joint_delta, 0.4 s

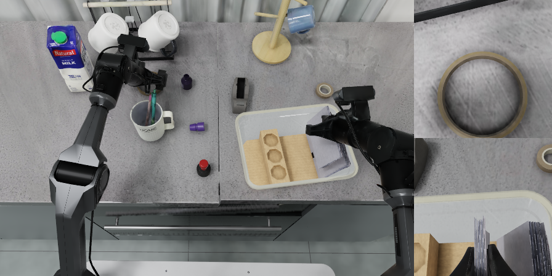R joints -7 79 -73 19 48 -16, 375 -271 177, 64 20 -74, 16 -98 -13, 7. L joints -13 131 -128 -3 58 0, 569 193 68, 51 -12 -85, -21 -98 1, 98. Camera -3 8 849, 44 0 -90, 1 -100 1

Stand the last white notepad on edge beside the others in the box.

R477537573551445435493 L500500500500500500501
